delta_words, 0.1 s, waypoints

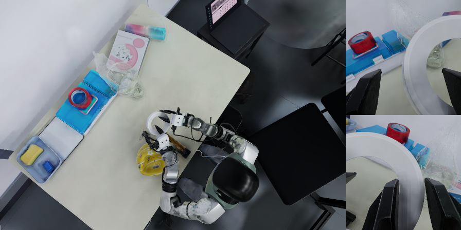R -53 1063 266, -95 12 30, 25 -32 91, 23. L -101 1066 196, -57 13 81, 81 28 52, 56. Camera 1284, 0 97 24, 100 0 0

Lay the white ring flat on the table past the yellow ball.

R down 2 tipaway 0 close 23 L left 2 down 8 away 2 tipaway 0 close 24
